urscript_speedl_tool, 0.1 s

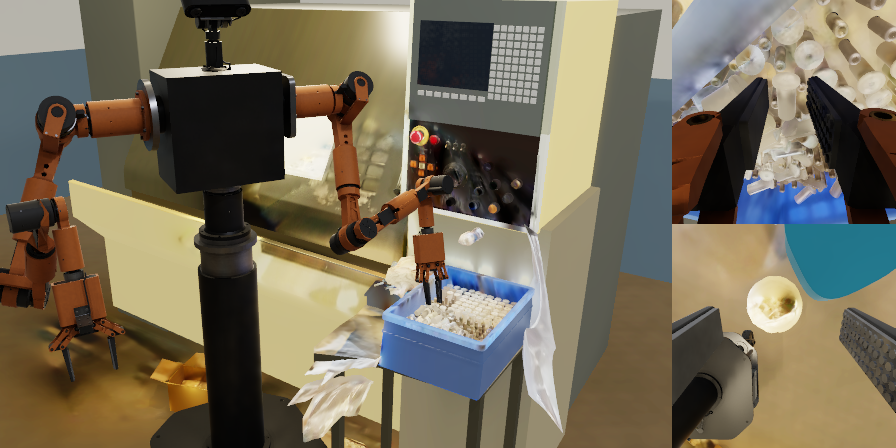R -470 710 1094, 15 97 -20, -89 4 -45, 72. L 282 849 1695, 10 95 -30, 95 0 32, 26. Base. Camera 992, 0 34 94, 100 0 0

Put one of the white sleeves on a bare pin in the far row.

speedl(in_tool([0.000, 0.000, 0.000, 0.00, 0.00, 0.00]), a=5) # right
rq_move(1) # right
speedl(in_tool([0.009, 0.005, 0.022, 0.00, 0.00, 0.00]), a=5) # left
rq_move(166) # left
set_base([0.000, 0.000, 0.00])
